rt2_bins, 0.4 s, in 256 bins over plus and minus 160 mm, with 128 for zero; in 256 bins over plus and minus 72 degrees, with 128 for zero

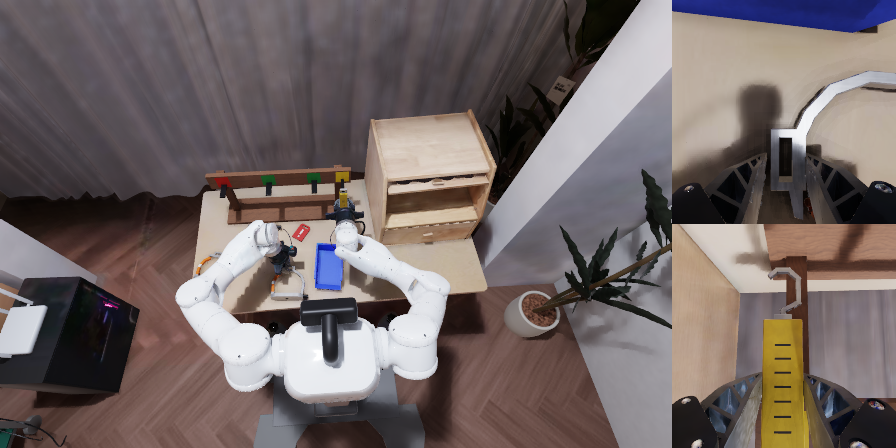R 618 -77 187, 94 -5 -34, 5 100 0, 30. L 412 169 16, -13 -24 -96, -99 5 12, 26. Camera -148 -15 1333, 50 -2 -87, -6 -100 -1

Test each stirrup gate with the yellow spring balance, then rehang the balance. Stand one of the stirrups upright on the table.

0 84 132 134 134 129 138 255 127 125 168 125 114 111 255
